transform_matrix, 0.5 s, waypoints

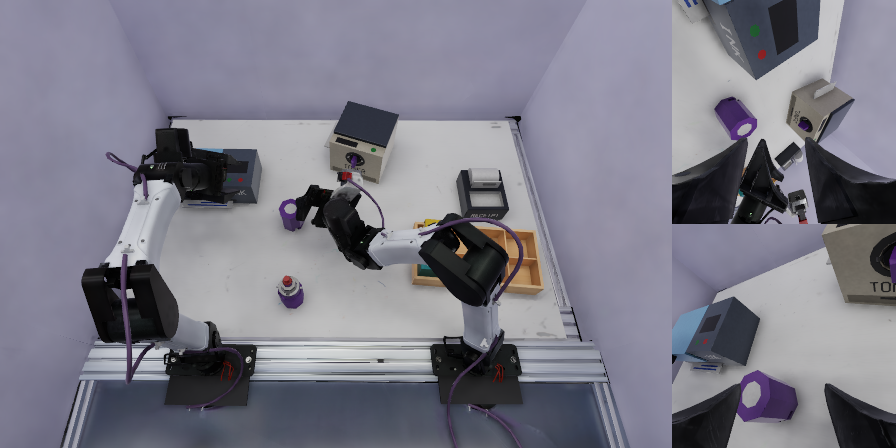R 368 70 102, 89 36 -28, 18 -84 -52, 86. L 383 257 189, 59 -20 -78, 77 -16 62, 59. Camera -150 10 957, 47 1 -88, 0 -100 -1
right matrix: 0.419 0.177 0.891 0.368 -0.410 -0.838 0.359 0.070 0.810 -0.516 -0.279 0.102; gripper: 0.086
left matrix: 0.249 0.766 0.593 0.383 0.967 -0.162 -0.196 0.257 -0.054 0.622 -0.781 0.189; gripper: 0.059

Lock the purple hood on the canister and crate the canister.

right matrix: 0.473 0.351 0.808 0.326 0.119 -0.934 0.336 0.115 0.873 -0.062 -0.484 0.116
left matrix: 0.250 0.765 0.593 0.384 0.967 -0.164 -0.196 0.257 -0.053 0.623 -0.781 0.189
